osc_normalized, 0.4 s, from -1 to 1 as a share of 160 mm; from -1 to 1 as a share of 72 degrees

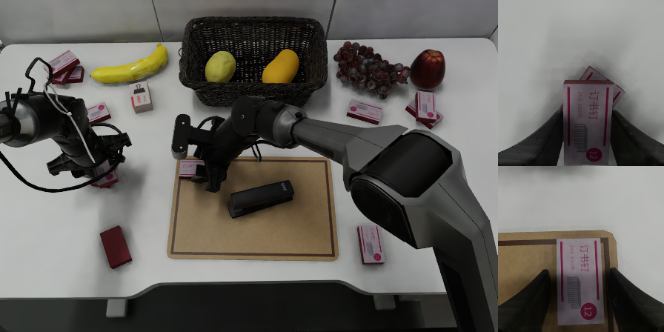R 343 101 24, 3 51 -86, 100 -2 2, 48. L 339 285 31, 13 4 -99, 43 -90 2, 36. Camera 2 -2 699, 45 1 -89, 1 -100 -1

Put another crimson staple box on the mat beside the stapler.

[-0.008, -0.026, 0.102, -0.006, 0.012, -0.012, 0.04, -0.017, -0.036, 0.112, -0.001, 0.003, -0.036, 0.51]
